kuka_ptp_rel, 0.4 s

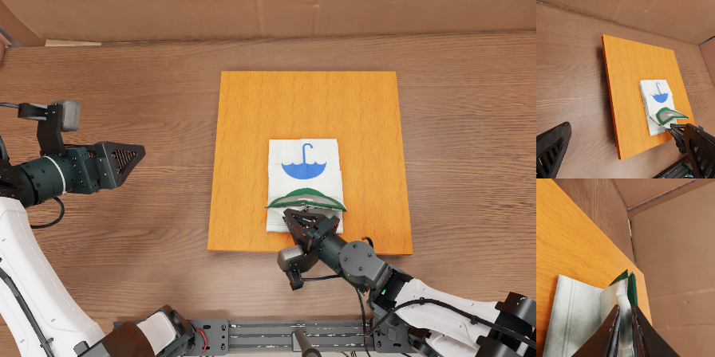R joints 53 76 10 51 5 -66, 224 14 144, 67 71 -21, 41 -12 91, 12. L joints 35 82 94 -86 49 29, 288 291 334, 57 -52 -64, -22 -84 49, 97. Camera 45 32 888, 33 3 -94, -2 -100 -4

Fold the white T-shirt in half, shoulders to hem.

R: PTP_REL {A1 0.44, A2 0.40, A3 0.10, A4 0.31, A5 0.57, A6 -0.13}
R: GRIP(0.0)
L: GRIP(97.8)
